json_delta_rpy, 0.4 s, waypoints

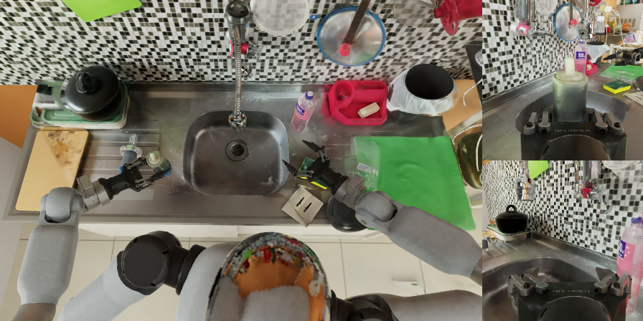R 425 -8 257, 46 86 -22, 88 -47 2, 93. L 259 364 260, 75 -61 -26, -64 -77 0, 49. Camera 26 38 1139, 34 11 -94, 30 -95 0

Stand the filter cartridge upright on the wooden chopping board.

{"right": {"position": {"x": 66.5, "y": -44.5, "z": 0.9}, "rotation": {"roll": 1.8, "pitch": -0.3, "yaw": -21.6}, "grip": 0.98}, "left": {"position": {"x": -20.3, "y": 154.7, "z": 12.0}, "rotation": {"roll": 0.3, "pitch": 0.0, "yaw": 23.2}, "grip": 0.25}}
